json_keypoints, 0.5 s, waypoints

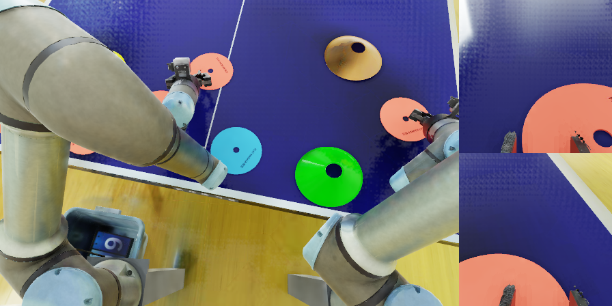R 497 -551 35, 63 -34 -70, -50 -87 -2, 45. L 647 162 20, 81 4 -59, 8 -100 4, 45. Camera 79 -2 756, 37 4 -93, 4 -100 -2
{"right": {"points": [421.3, -510.3, 118.3, 513.0, -523.0, 35.4, 480.8, -579.4, 33.9]}, "left": {"points": [550.3, 157.4, 90.7, 649.9, 129.7, 21.7, 644.9, 194.4, 19.1]}}

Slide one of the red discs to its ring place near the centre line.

{"right": {"points": [421.3, -510.1, 118.4, 512.9, -522.9, 35.3, 480.7, -579.3, 33.9]}, "left": {"points": [550.2, 157.7, 80.6, 649.7, 129.7, 11.5, 644.9, 194.6, 8.9]}}
